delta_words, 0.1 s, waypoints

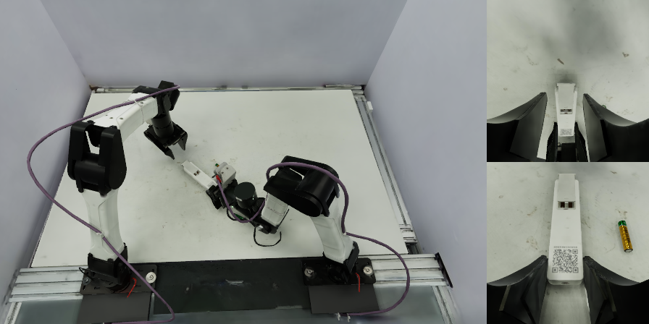R -94 848 462, -72 22 65, 67 0 74, 36. L -223 795 573, -7 99 13, 67 -5 74, 44. Camera 867, 0 83 55, 100 -1 0

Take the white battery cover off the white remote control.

R right 1 down 7 near 1 tipright 1 close 36 L right 15 down 13 near 8 tipnear 3 close 1
